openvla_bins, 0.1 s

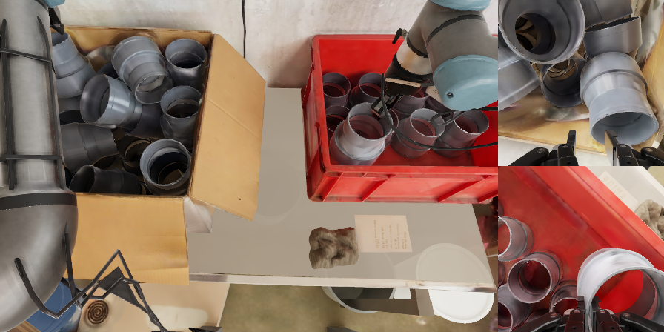R 308 -124 700, 1 40 91, -74 62 -27, 9. L -451 -312 678, 8 5 100, -99 11 7, 36. Camera 890, -2 -40 -91

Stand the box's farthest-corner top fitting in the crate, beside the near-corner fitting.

128 128 128 128 128 128 1 128 128 128 128 128 128 106
